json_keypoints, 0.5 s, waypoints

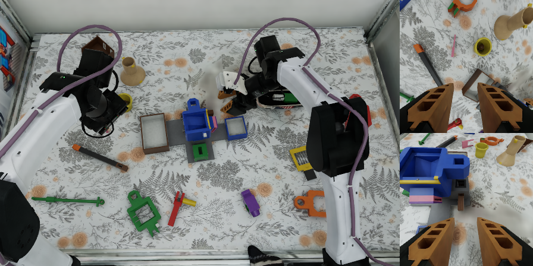R 458 -68 59, -8 75 -65, 99 13 3, 35. L 380 227 127, 28 2 -96, 70 -68 19, 36. Camera 5 -2 845, 42 0 -91, -1 -100 -1
{"right": {"points": [467.1, -158.5, 137.6, 430.4, -71.8, 58.2, 485.4, -64.7, 59.9]}, "left": {"points": [347.3, 224.1, 241.8, 400.3, 207.3, 131.8, 360.6, 245.8, 121.2]}}

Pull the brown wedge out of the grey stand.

{"right": {"points": [465.0, -159.1, 135.3, 426.5, -72.0, 57.3, 480.9, -64.8, 57.7]}, "left": {"points": [342.6, 302.3, 217.0, 367.4, 271.9, 100.2, 320.3, 302.2, 95.8]}}
